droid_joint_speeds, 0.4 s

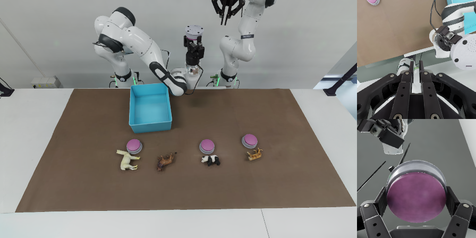R joints 12 37 49 -123 137 37 30, 261 75 483, 2 -4 100, -86 -52 0, 79. L joints -49 -20 4 -83 3 62 -23, 288 195 547, 1 2 -100, -29 -96 -2, 12. Camera 1052 -27 891, -58 3 -81, 2 100 2

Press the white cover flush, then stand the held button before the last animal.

[-0.02, -0.33, -0.30, 0.14, -0.53, 0.30, -0.01, 0.55, 0.02, -0.17, 0.17, -0.29, 0.09, 0.13, 0.20, 0.22]
